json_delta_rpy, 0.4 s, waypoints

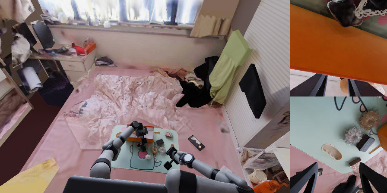R 343 -208 133, 39 16 -91, 53 77 37, 60. L 554 46 31, 17 14 -98, -35 94 7, 28. Camera -122 -30 1197, 71 4 -71, 7 -100 2

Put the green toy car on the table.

{"right": {"position": {"x": 2.1, "y": -2.1, "z": 1.1}, "rotation": {"roll": 0.3, "pitch": 0.6, "yaw": -0.3}, "grip": 0.69}, "left": {"position": {"x": 6.9, "y": 7.3, "z": 65.3}, "grip": 0.25}}
